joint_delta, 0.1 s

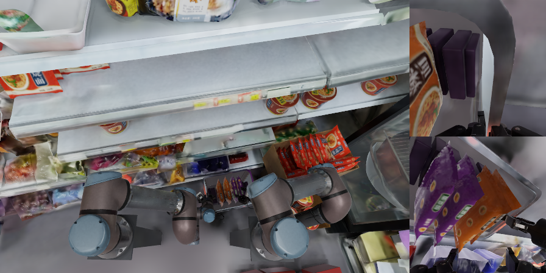R joints 19 31 92 -175 -57 -126, 295 -293 344, 36 67 -64, -73 63 25, 65. L joints 3 51 34 -175 -55 -101, 304 -74 184, 58 4 -81, -21 97 -10, 5. Camera -11 -29 1934, 41 -1 -91, 1 -100 2

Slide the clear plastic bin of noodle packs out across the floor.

R500500500500500500501 L471481538525495423495
